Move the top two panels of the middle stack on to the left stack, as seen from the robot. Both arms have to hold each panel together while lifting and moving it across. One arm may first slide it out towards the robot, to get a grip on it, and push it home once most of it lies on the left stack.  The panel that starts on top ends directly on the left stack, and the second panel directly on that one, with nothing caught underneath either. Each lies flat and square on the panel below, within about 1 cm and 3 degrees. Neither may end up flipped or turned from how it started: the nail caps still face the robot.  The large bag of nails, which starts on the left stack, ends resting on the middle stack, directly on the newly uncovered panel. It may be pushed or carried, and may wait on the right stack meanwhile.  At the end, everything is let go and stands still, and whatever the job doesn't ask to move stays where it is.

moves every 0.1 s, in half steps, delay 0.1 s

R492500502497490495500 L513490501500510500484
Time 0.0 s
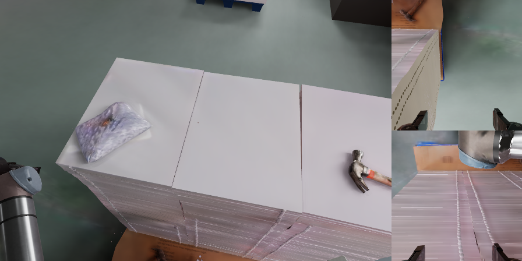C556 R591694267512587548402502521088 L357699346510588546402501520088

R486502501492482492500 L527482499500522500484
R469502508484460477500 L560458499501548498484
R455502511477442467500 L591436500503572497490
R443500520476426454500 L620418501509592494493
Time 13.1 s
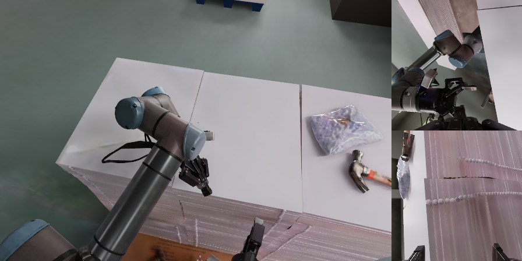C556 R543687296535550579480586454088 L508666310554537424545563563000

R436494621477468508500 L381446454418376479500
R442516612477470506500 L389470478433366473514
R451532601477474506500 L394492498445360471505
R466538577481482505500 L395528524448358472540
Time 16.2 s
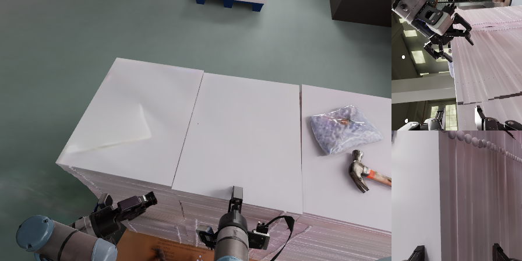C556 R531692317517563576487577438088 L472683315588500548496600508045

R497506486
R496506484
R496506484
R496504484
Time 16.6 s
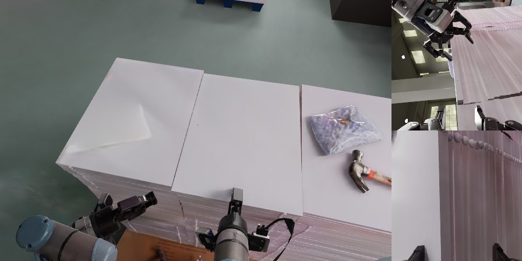C556 R531692316517563576487577438088 L472683315588500548496600508045

R497506486
R495506487
R495506489
R496506491
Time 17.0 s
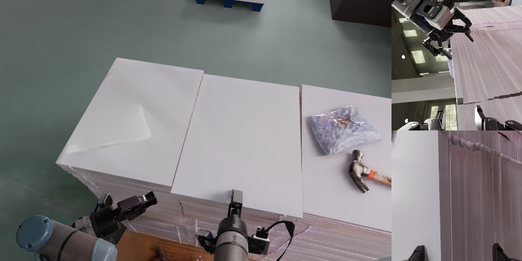C556 R531692314517563576487577438088 L472683315588500548496600508045

R496506493
R499506494
R499506494
R499506496
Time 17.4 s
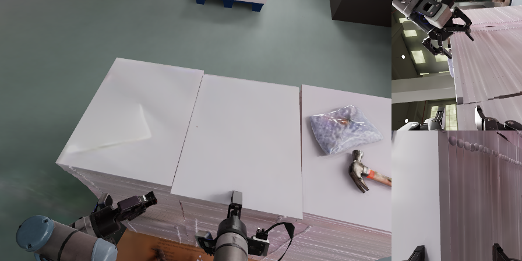C556 R531692314517563576487577438088 L472683315588500548496600508045

R499506496
R498506499
R498506499
R498506499
R498506499
R498506499
R498506499
R498506499
R498506499
R498502499504498499500
R498498499510498498500
R497490497524496496500
R497482497535496493500
R497474495548494492500
R497466495555494490500
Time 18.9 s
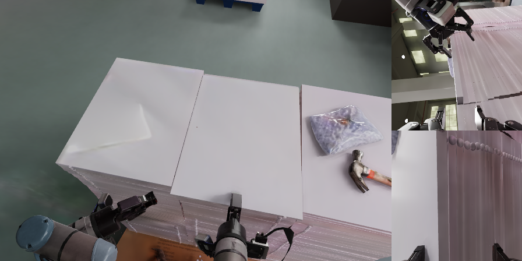C556 R530692314517557580489582444088 L472683315588500548496600508045

R496466493557494490500
R498464490559494489500
R498466490557494490500
R498466490557494490500
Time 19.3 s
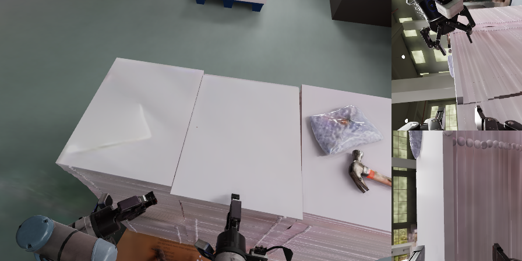C556 R530688313516536592494593465088 L472683315588500548496600508045

R497470488551494491500
R499472488548496492500
R499478490536496495460
R500484492526498496460
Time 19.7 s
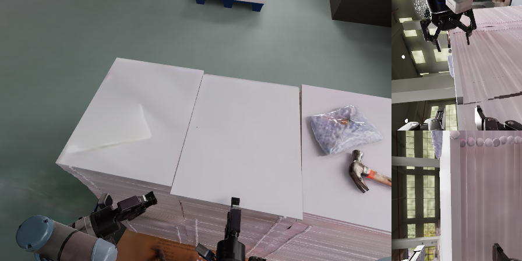C556 R530684312515514598498599486088 L472683315588500548496600508045

R499490494516498498460
R499494496508498498490
R500496498504500499460
R500498500502500500460
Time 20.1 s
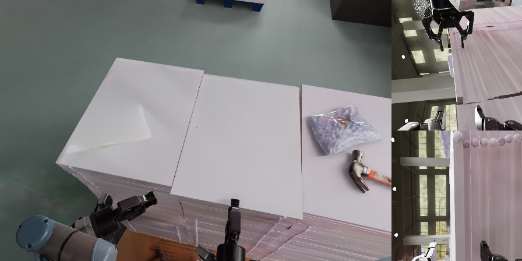C556 R530683312514506599499600494054 L472683315588500548496600508045

R500498500502500500460
R500500500500500500460
R500500500500500500462
R500500500500500500476
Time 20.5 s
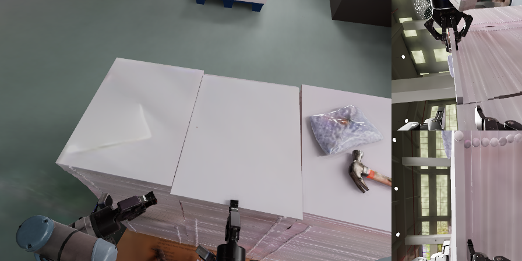C556 R530683312514505599500600495024 L472683315588500548496600508045

R500498500500500500487
R500498500500500500487
R498498492500500500487
R496496484
R489494457
R484492430
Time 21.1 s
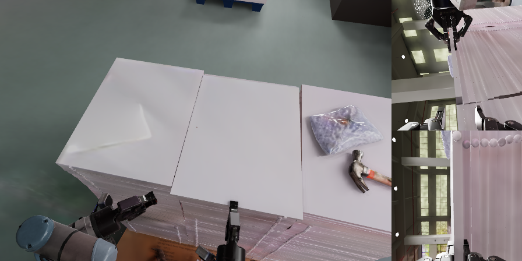C556 R529683311514505599500600495013 L472683315588500548496600508045

R477494401
R473496377
R472498363
R470500355
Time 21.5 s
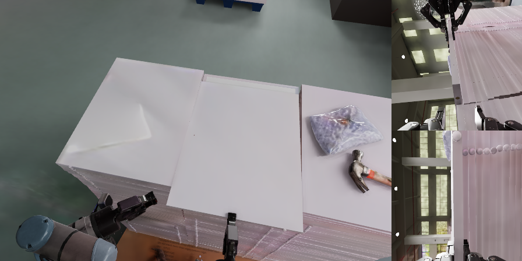C556 R527682300514505599500600495013 L472683315588500548496600508045

R475500368
R479500384
R487500417500500500531
R492500444500500500531
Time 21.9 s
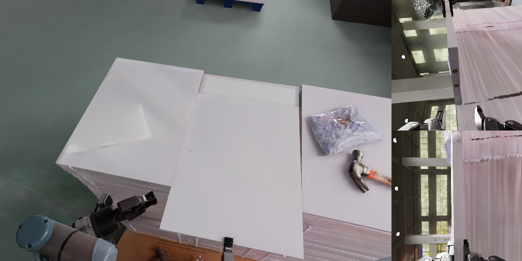C556 R523682285514505599500600495013 L472683315588500548496600508045

R495500464496500501531
R496500474492498502531
R493502473482498502522
R490502468474496504508
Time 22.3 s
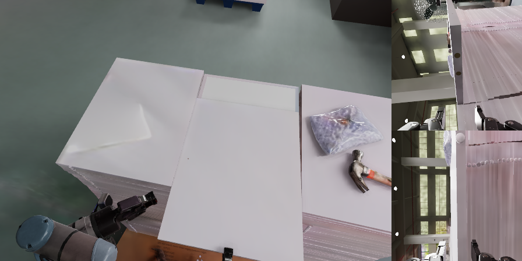C556 R523682279514506599500600494036 L472683315588500548496600508045

R488502462464494505500
R489502457458494506500
R492498467452490512500
R495494479447488518500
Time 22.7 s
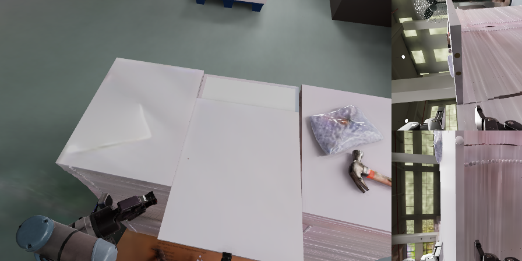C556 R521682275512520597498598480044 L472683315588500548496600508045

R505482486441486529500
R514472490437488536500
R534466481433500546500
R550462469428512551500
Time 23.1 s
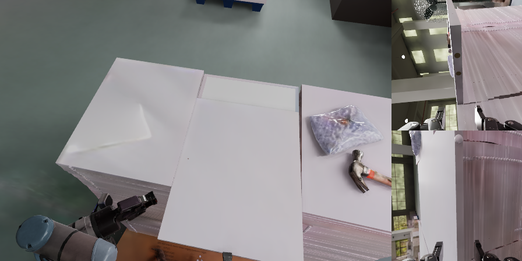C556 R521681274504543590491590457044 L472683315588500548496600508045

R583470461423538554500
R611476456419558554500
R641484452414580553500
R660488449410596554500
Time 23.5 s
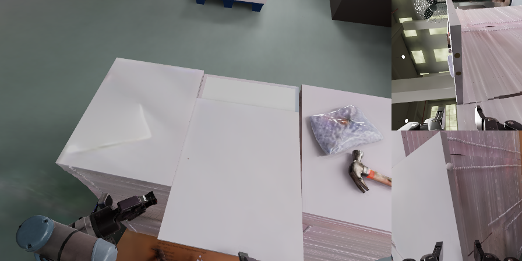C556 R531677271502570571468568434044 L472683315588500548496600508045

R666490454413606563500
R665490458420610574500
R651494478433606593500
R638498498449602608500
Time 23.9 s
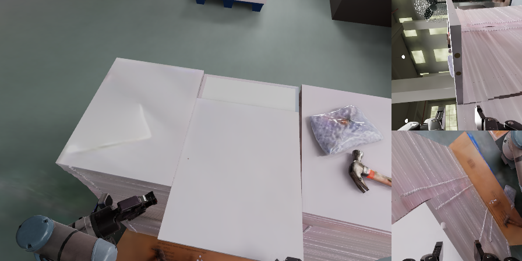C556 R549676267507590542433536435044 L472683315588500548496600508045

R621504523469592623500
R610510542486582633500
R596512560507570643500
R586512573523562647500
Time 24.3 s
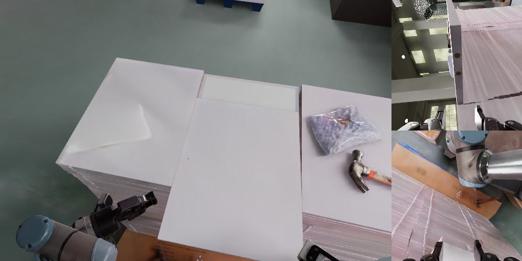C556 R566678268472593525407479470044 L472683315588500548496600508045

R577508586537558647500
R571506595547556647500
R573506601552558640500
R574510605552560633500
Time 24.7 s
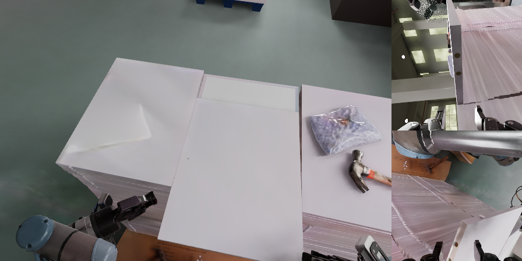C556 R575679277432557546430430484044 L472683315588500548496600508045

R570512590542556611500
R562516575533548589500
R546514550519534559500
R530510530511522536500
